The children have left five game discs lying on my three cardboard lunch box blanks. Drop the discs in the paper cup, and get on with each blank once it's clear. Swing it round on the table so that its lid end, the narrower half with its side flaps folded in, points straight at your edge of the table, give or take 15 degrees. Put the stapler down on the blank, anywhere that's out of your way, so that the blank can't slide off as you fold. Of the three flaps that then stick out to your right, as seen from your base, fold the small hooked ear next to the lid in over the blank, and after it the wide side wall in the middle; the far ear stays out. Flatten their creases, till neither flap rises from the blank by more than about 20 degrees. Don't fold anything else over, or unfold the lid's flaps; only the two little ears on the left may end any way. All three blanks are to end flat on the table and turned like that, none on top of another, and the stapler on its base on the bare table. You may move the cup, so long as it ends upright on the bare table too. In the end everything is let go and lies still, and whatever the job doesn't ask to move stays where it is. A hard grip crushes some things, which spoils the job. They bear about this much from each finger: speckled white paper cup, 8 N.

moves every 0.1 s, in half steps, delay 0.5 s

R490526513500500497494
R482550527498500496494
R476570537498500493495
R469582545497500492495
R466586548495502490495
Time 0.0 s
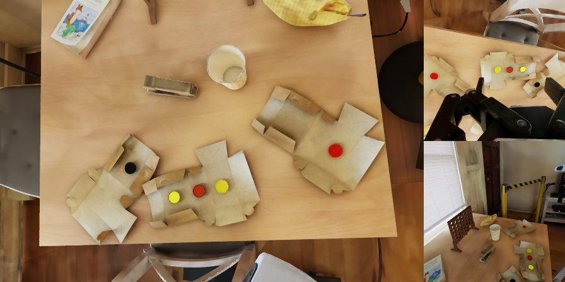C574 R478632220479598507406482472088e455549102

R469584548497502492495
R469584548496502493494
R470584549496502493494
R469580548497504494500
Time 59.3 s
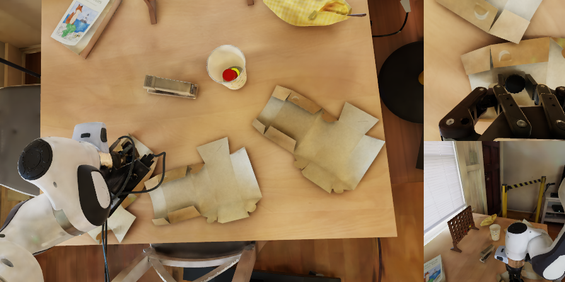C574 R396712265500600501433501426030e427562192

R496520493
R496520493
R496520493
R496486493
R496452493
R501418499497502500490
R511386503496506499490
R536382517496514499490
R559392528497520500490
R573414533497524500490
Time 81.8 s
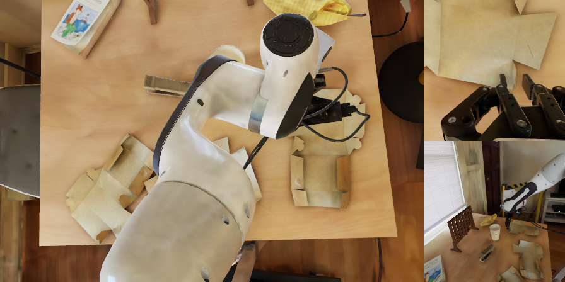C574 R499706306501600500401501488030e463579208

R440482415494558503505
R441488420497560503506
R444488425500562503500
R446486426500562503500
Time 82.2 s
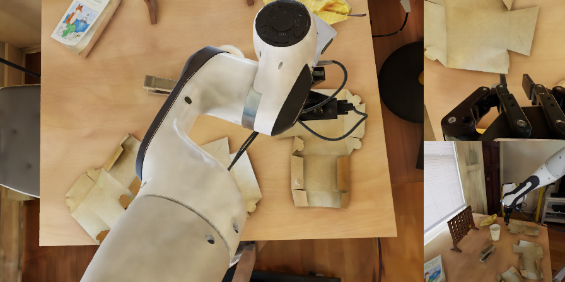C574 R496695306501600502400501502030e461573205

R446484426500562503500
R446482426501562501500
R444482428503562503500
R444482428503562503505
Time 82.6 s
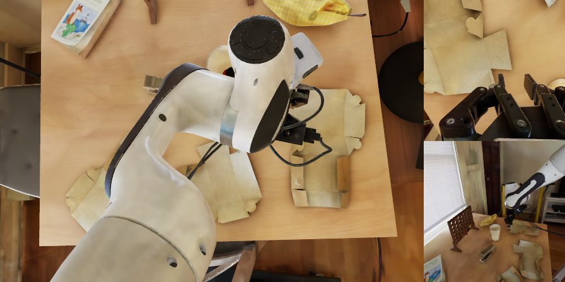C574 R488694297501600499404501529037e456567200

R444482428502562504505
R446482426502562504506
R446484429503562503500
R446496429503560503500
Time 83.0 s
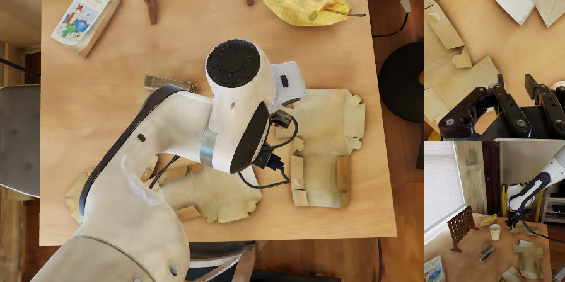C574 R481694289502600499416502555037e451562196

R446510429503560503500
R459508444502544504500
R475520460502530504500
R489524473502520504500
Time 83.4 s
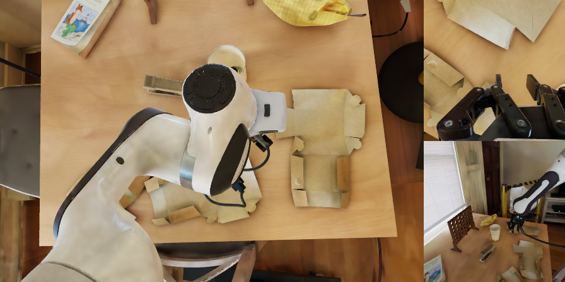C574 R474694282502600498435502576044e447558191

R495528482502516504500
R497532486502512504500
R495532490501510501500
R494530494501508501500
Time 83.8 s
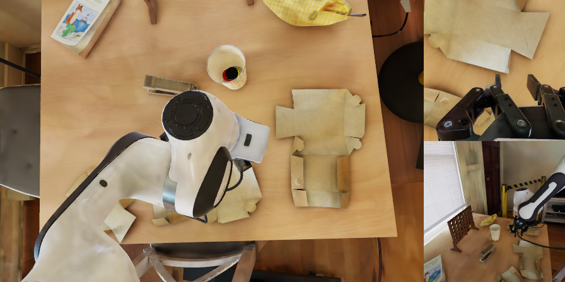C574 R468697275502600499451502587044e444556189

R494526494500508503500
R493522496502508504500
R494520497502506504500
R494518497502506504500
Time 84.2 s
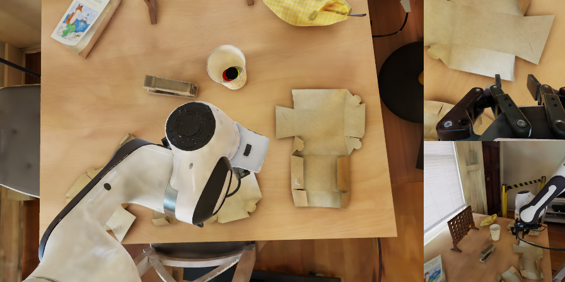C574 R467702273501600499456501590044e443557190

R497514497502506504500
R500508497502506504500
R500502497502504504500
hold
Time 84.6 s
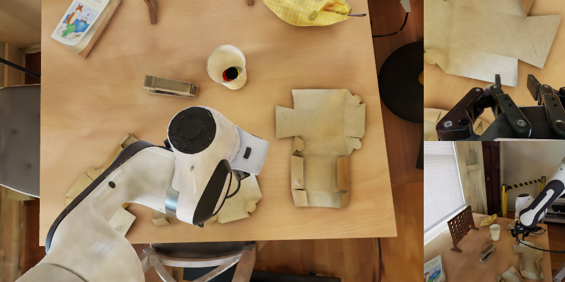C574 R467705273502600499457502590044e443558192

hold
hold
hold
R499498499499500501460
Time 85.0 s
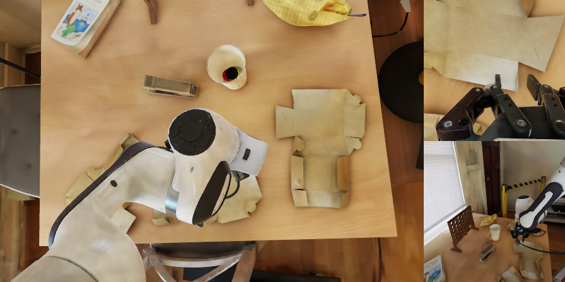C574 R467707272502600499458501591044e442560193

R499496499500500500460
R496496499500500500460
R497496497500500500469
R499496499500500500478
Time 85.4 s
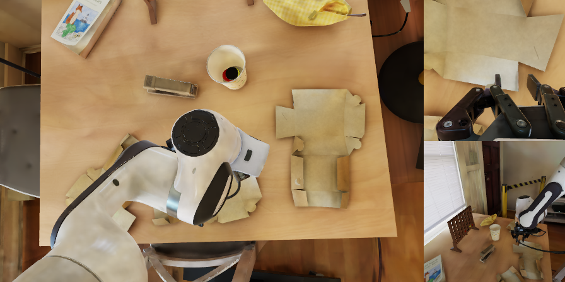C574 R467708272500600500459500591044e443560193

R499496499500500500488
hold
hold
hold
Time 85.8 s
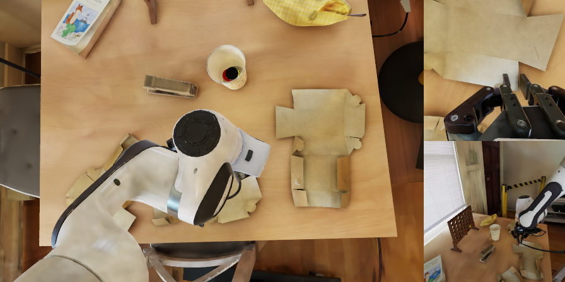C574 R467708272500600500459500591017e443560193

hold
hold
hold
hold
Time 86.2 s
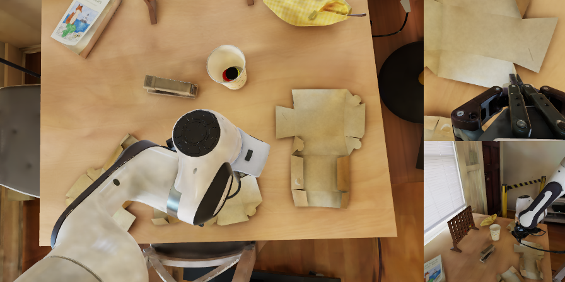C574 R467707273500600500459500591003e443560193

R489500514500486500498
R480500530500470500498
R471500539500458500498
R470502543499452499498
R471506542497450497498
R473510540496448499498
R473514540496448499498
